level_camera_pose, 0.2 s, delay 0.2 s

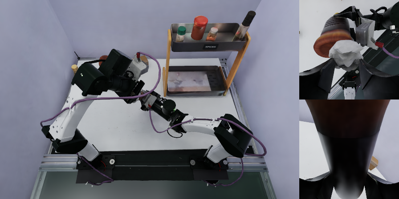R -28 747 466, -76 1 65, 56 -50 66, 54. L -69 584 374, 47 77 42, 67 0 -74, 49. Camera 949, 0 86 51, 100 0 0
R493687366424501565556450566054 L483646344547577542567500426049

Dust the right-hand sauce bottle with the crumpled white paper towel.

R493688366424503565555450566014 L483646344547577542567500426006
